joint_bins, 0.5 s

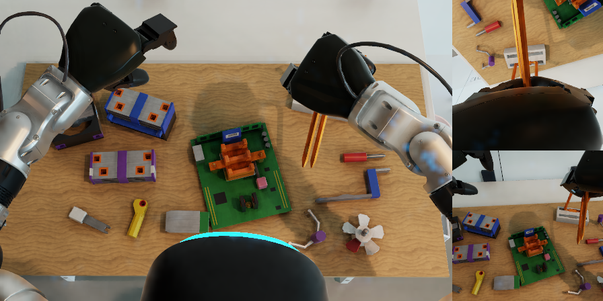R joints -54 -55 46 -1 -50 -17 14, 373 -90 197, 36 -10 -93, 28 96 0, 0, tips -29 83 130, -25 88 123, -56 40 57. L joints -42 62 -40 8 21 -14 12, 379 129 224, 41 -39 -82, 56 -60 57, 41, tips 4 58 133, 6 108 136, 43 42 57. Camera 0 0 859, 38 4 -92, 9 -100 -1

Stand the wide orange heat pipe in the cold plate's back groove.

123 108 121 159 209 57 125 0 128 128 128 128 128 128 128 128 128 128 128 128 128 128 128 128 126 128 128 128 128 128 128 128 128 128
